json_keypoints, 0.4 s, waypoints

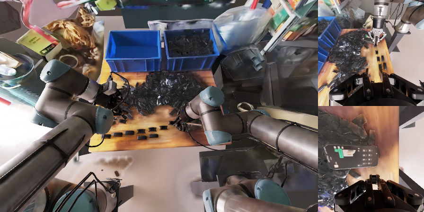R 335 -54 53, 5 30 -95, -98 18 1, 18. L 370 191 170, -1 -53 -85, -100 1 0, 38. Camera 72 62 768, 46 -4 -89, -5 -100 2
{"right": {"points": [329.0, -89.3, 167.5, 353.4, -57.2, 52.9, 315.7, -50.2, 53.2]}, "left": {"points": [370.9, 254.6, 271.7, 341.1, 191.6, 169.8, 399.4, 190.9, 169.8]}}

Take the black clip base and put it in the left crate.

{"right": {"points": [362.9, -37.3, 230.0, 373.7, 17.9, 123.5, 353.7, 18.3, 123.5]}, "left": {"points": [369.5, 158.3, 264.8, 339.6, 95.3, 162.9, 397.7, 94.6, 162.9]}}
